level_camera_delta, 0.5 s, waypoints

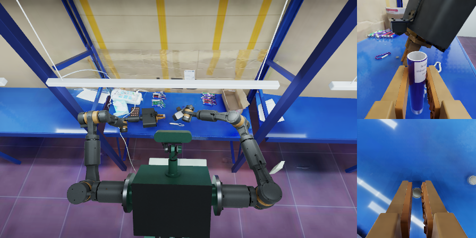R -12 1194 781, -24 89 39, 84 -1 54, 7. L -128 1138 738, 97 15 18, 18 -1 -98, 12. Camera 1219, -1 85 53, 100 2 0

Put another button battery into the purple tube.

R429424459500499501498 L500500500500500500488
